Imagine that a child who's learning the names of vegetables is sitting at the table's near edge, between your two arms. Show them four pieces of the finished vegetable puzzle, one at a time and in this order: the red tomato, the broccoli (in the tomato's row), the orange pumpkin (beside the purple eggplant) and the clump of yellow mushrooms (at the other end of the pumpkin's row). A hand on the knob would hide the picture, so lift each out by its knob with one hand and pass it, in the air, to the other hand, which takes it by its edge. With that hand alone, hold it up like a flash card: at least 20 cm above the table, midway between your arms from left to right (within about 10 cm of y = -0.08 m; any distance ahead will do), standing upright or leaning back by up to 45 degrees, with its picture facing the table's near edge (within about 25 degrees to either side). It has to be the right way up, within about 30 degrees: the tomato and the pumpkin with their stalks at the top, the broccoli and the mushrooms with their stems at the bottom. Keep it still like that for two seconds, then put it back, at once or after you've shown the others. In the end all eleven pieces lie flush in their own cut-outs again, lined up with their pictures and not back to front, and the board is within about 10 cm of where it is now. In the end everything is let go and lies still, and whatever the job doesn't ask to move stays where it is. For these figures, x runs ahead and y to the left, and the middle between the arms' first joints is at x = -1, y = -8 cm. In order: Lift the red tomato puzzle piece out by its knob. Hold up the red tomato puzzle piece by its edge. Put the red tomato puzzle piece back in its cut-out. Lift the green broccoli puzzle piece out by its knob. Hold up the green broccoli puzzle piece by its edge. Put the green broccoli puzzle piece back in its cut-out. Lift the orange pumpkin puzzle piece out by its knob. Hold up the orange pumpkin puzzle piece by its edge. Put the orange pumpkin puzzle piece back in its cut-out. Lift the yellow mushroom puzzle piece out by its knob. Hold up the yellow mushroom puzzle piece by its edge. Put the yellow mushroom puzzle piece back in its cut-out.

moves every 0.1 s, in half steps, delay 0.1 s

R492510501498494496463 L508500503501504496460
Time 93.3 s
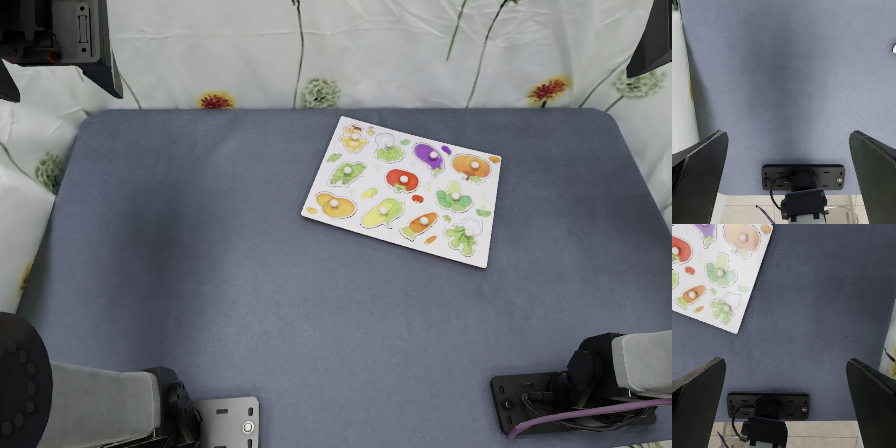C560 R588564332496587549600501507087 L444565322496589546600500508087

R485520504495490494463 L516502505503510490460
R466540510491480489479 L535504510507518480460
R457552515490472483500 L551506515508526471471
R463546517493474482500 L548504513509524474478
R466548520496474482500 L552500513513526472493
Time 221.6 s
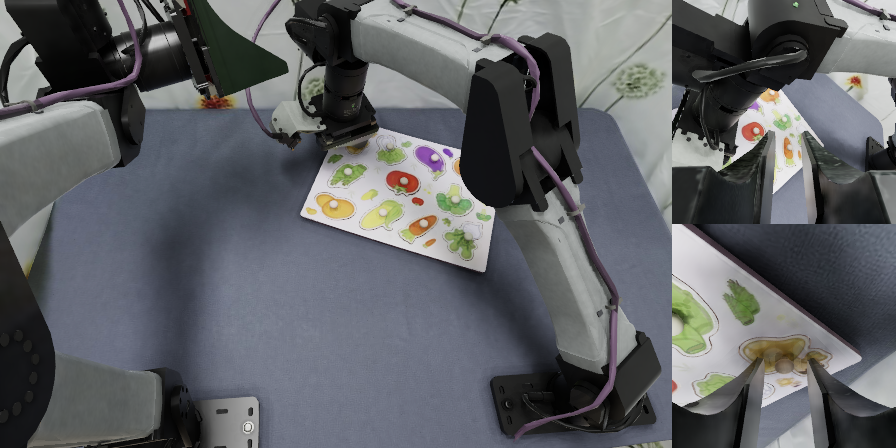C560 R517637369495600507456492589023 L489577346590501545538445426019

R500498500502500501486
R500500500502500501489
R500500500502500501489
R500498500502500501489
R499488502
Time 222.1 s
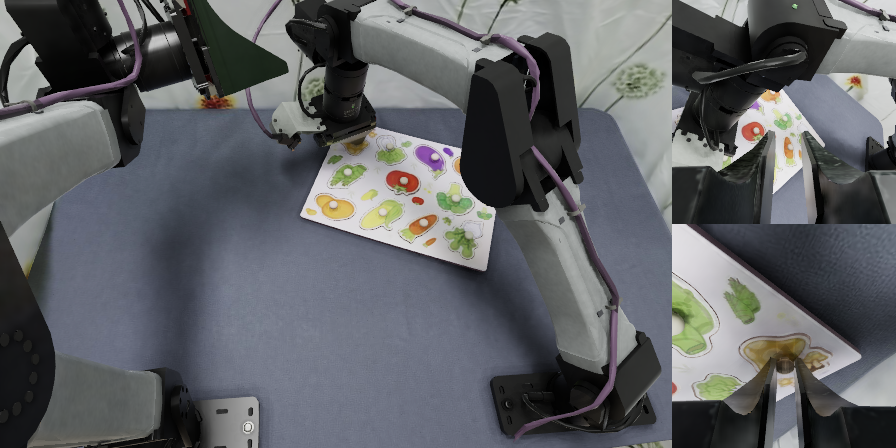C560 R517637369495600507456491589013 L489577346590501544538445426019

R498480503503500502490
R496472505505500504490
R496464505506500505490
R496456505506500505490
R496450505506500505490
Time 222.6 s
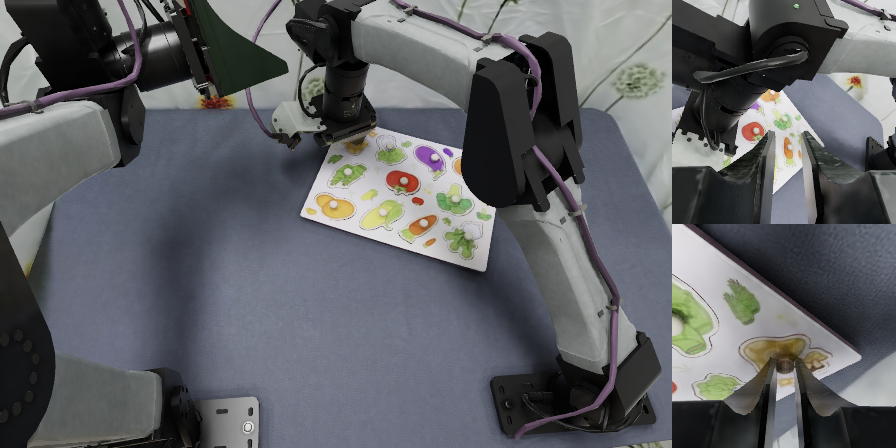C560 R517637369495600507456491589013 L489577346590501544538445426019

R495444504506504505490
R496434502506506505490
R496426502511520508490
R500424497515532511490
R503420492516546512490
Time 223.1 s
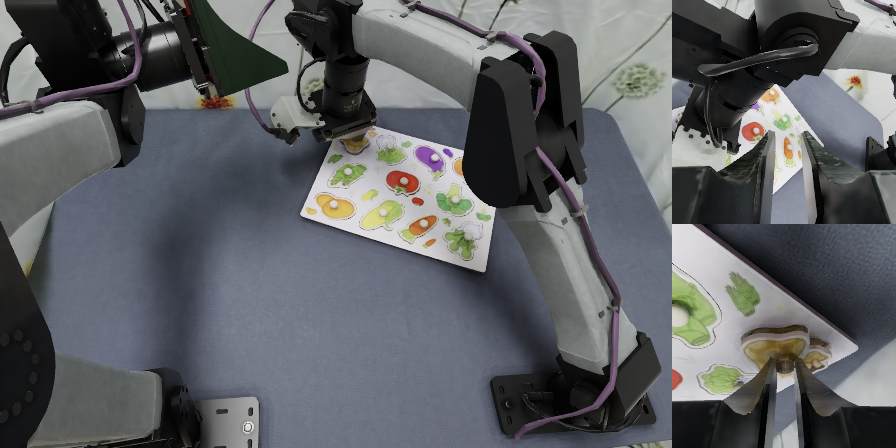C560 R516634368494599508459490591013 L489577346590501545538445426019

R504422491519554511490
R502424497522558514490
R504430498524560515490
R506430499525562516490
R505426504526564519490
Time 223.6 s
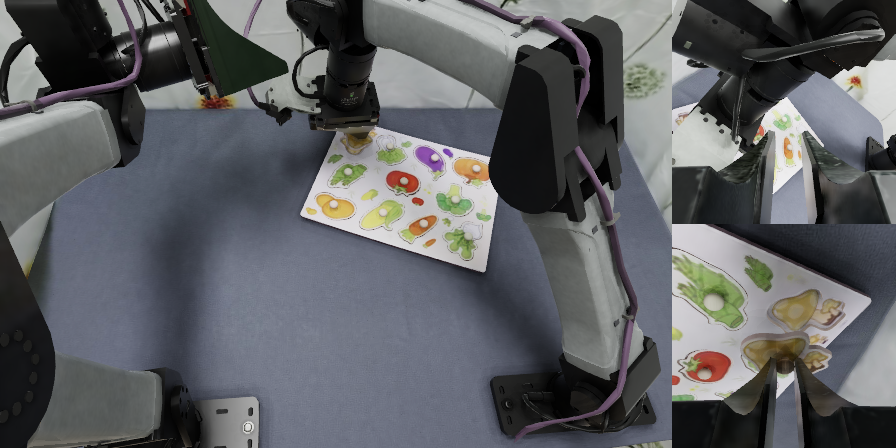C560 R517625362493599514487485598013 L489577346590501545538445426019

R502424507527564520490
R502424507526564522490
R504426505526564522490
R503428502527562524490
R503428502527562524490
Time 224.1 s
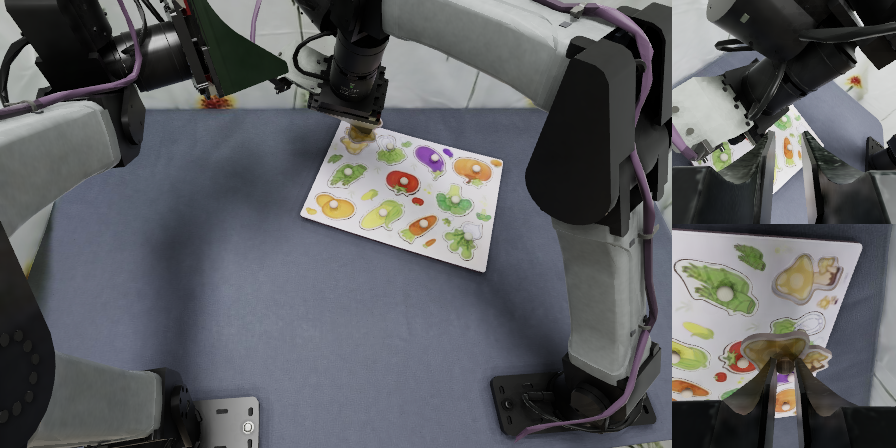C560 R518617358492597525523478595013 L489577346590501545538445426019

R502426504527562527490
R501424508529562528490
R502426507528562530490
R502426507528562530490
R500426507526560532490
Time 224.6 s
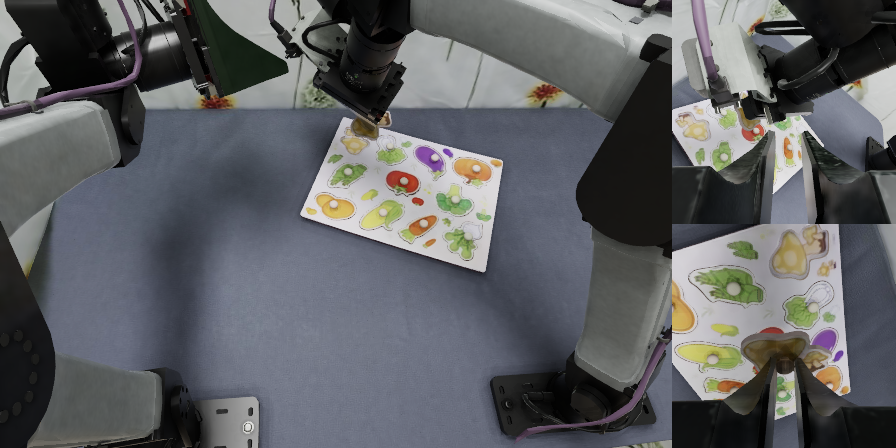C560 R519610354490593535555476580013 L489577346590501545538445426019

R500426507528560533490
R502426507527560534490
R502426507526560536490
R501424508527560537490
R501424508529558538490
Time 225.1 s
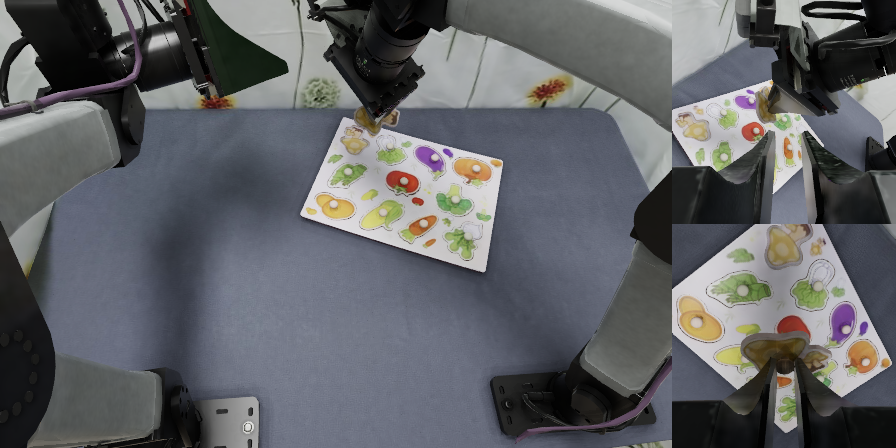C560 R520602350490589545581481556013 L489577346590501545538445426019

R500426507528558540490
R501424508527556542490
R500422510528556543490
R500422510528556543490
R501422508527556544490
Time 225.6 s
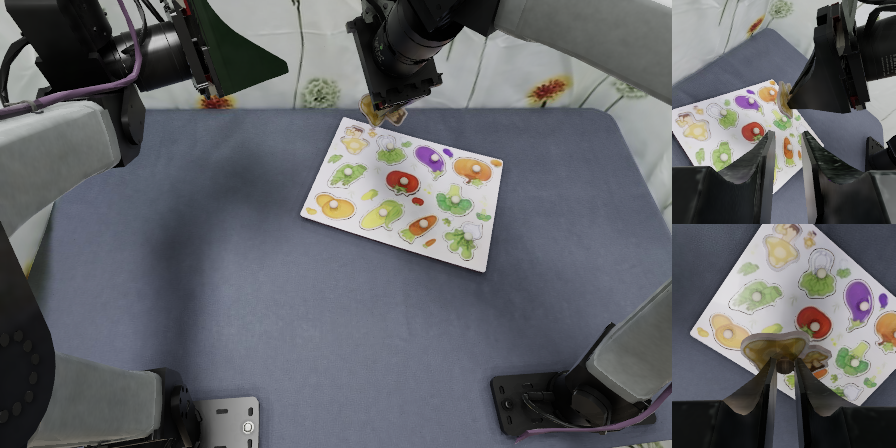C560 R521594346488583554596495528013 L489577346590501545538445426019

R500422510527556547490 L512500497500504500500
R503422510527554547490 L526500492500508500500
R502422511527552547490 L553500482502514501500
R501424513526548546490 L576500474500520500500
R500430517525542540490 L577500472500520500500
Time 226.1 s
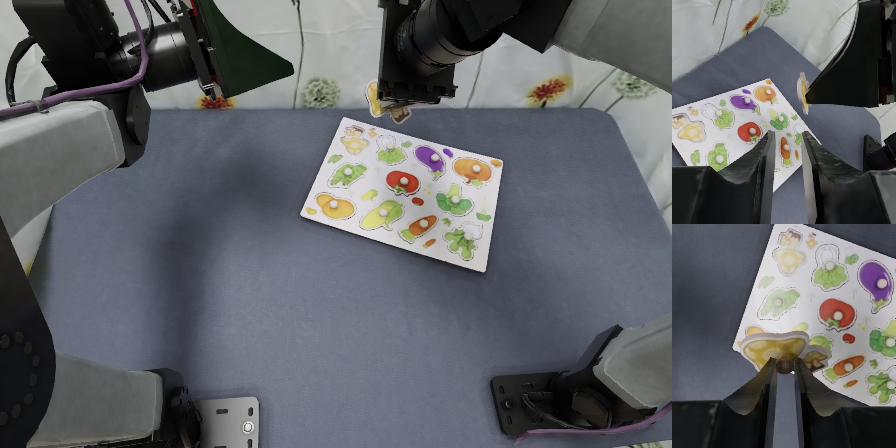C560 R521587343488576563599515501013 L493577345591501541535445424019

R501434518523538536490 L569500476500516500500
R501438518522534534490 L559500484500512500500
R503440517522532531490 L555500488500510500500
R503440517522528528490 L547500493500508500500
R501444518522524524490 L536500499
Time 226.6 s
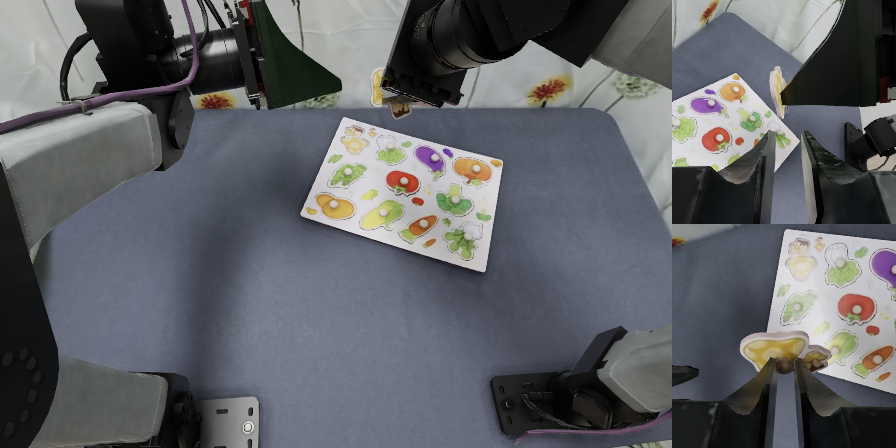C560 R521582341487572568594530486013 L506577340596501529525445420019

R501444518521524525490 L529500504500502500500
R501446518521524525490 L528500506500502500500
R501444518521524525490 L529500508
R501444518521522525490 L529500508500502500500
R503444520521522525490 L527500510
